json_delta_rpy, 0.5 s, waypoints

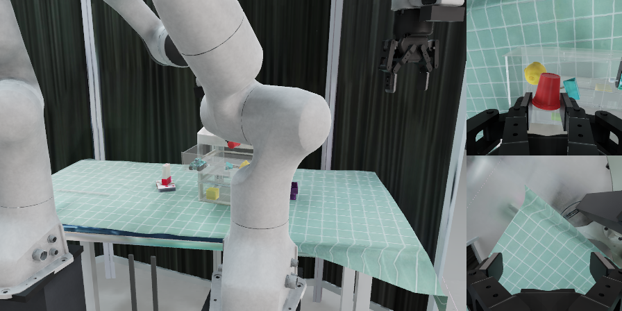R 203 -528 373, -1 -1 -100, -61 79 0, 85. L 319 -140 230, 15 -18 -97, 17 97 -15, 27. Camera -732 -339 468, 95 18 -26, 19 -98 0

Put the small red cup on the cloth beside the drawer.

{"right": {"position": {"x": -0.2, "y": 0.2, "z": -0.1}}, "left": {"position": {"x": -13.1, "y": -121.3, "z": -16.7}, "rotation": {"roll": 4.8, "pitch": -1.5, "yaw": -0.2}, "grip": 0.20}}
